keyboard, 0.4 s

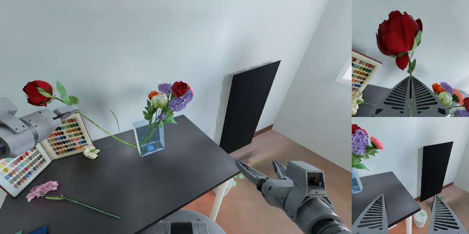R 281 405 332, 1 36 93, 100 2 -1, 119. L -372 254 452, 5 18 98, 77 -64 8, 0. Base. Camera 602, 0 54 84, 100 0 0

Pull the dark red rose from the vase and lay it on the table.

R> x1 L> d31 f34 s7 k4 l4 x1
